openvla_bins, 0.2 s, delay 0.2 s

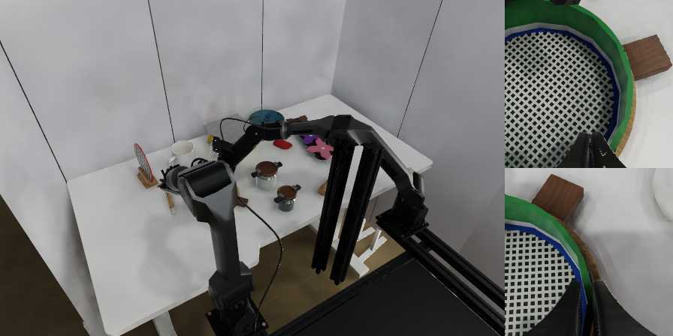R -129 25 1200, -66 62 43, -13 -65 75, 6. L -116 101 1095, 37 32 87, 77 42 -48, 0. Camera 848, 0 -75 -66

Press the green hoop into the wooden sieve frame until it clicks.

128 126 127 128 129 129 57 128 127 128 128 128 128 0
